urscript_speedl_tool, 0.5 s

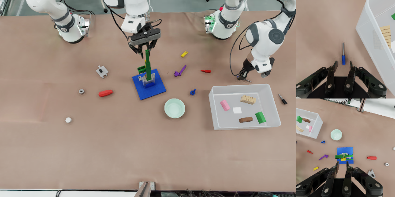R -42 723 498, 8 97 -24, -94 0 -34, 27. L 535 992 514, 0 100 -2, -47 -2 -89, 44. Camera 1022, -3 94 35, 100 4 0

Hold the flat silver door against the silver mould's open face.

speedl(in_tool([0.000, 0.000, 0.000, 0.00, 0.00, 0.00]), a=5) # right
rq_move(176) # right
speedl(in_tool([-0.001, 0.000, 0.000, 0.00, 0.00, 0.00]), a=5) # left
rq_move(122) # left
